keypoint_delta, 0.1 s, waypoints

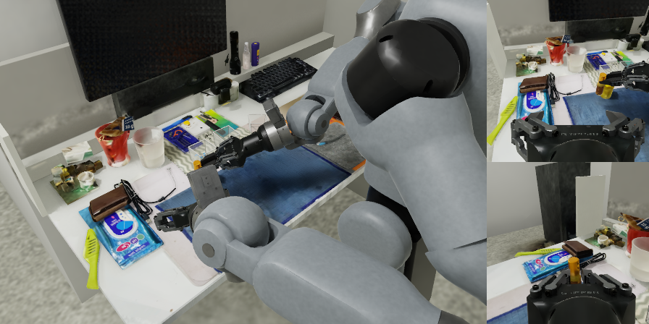R -110 622 713, -91 38 -15, -16 0 99, 19. L -117 561 532, -37 57 73, 88 -3 47, 102. Camera 750, 0 65 76, 100 0 0

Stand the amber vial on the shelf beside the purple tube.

R499469514497499518503499482
